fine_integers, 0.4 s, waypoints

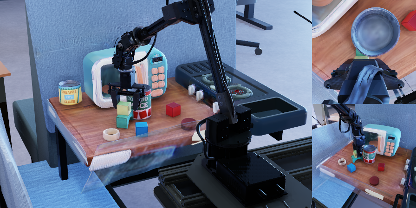R 349 101 58, 0 1 -100, -60 -80 0, 47. Camera -889 554 638, 84 -36 -40, -40 -92 0
34908,10097,5844,-29730,9999,35,4727

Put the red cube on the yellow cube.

34510,9180,12844,-30697,6322,-18,4764
